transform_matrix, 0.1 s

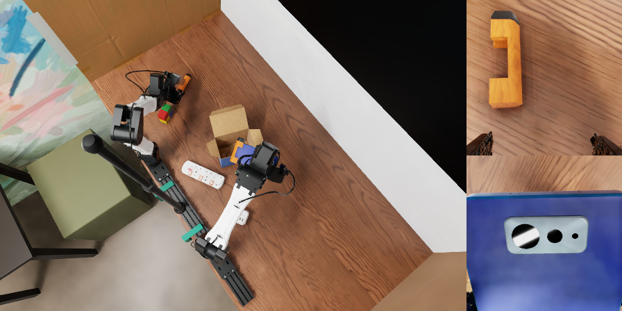R 331 -87 307, 42 27 -87, -74 -45 -50, 76. L 285 465 84, 67 24 -70, 40 -91 7, 50. Camera 56 -272 1349, 19 24 -95, 81 -59 1
right matrix: 0.528 -0.739 0.417 0.331 -0.849 -0.452 0.273 -0.087 -0.013 -0.499 -0.867 0.307; gripper: 0.076
left matrix: 0.624 0.403 0.670 0.285 0.332 -0.912 0.240 0.465 0.708 0.072 -0.703 0.084; gripper: 0.050

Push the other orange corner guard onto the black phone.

right gripper: 0.035
left matrix: 0.625 0.455 0.634 0.280 0.354 -0.889 0.289 0.478 0.696 0.044 -0.717 0.066; gripper: 0.051
